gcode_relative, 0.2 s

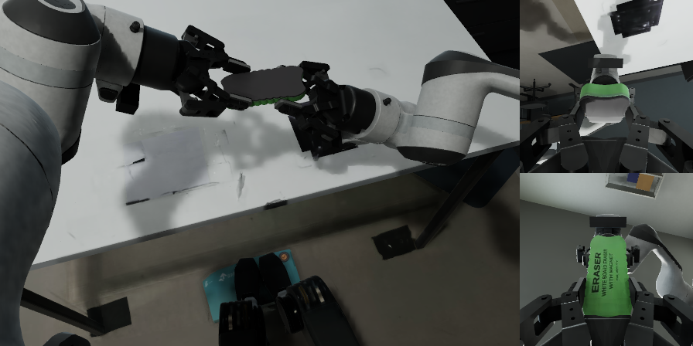R 625 -55 282, 9 86 50, -97 19 -15, 48. L 634 12 300, -9 -85 -51, 97 -19 15, 48. Camera 209 86 769, 50 -12 -86, -24 -97 0

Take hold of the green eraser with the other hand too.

T1 G91 G1 X-0.1 Y-0.4 Z-0.1 A0.4 B2.7 C-0.1 S7.9
T2 G91 G1 X0.6 Y-0.2 Z0.1 A0.7 B2.7 C0.1 S9.0
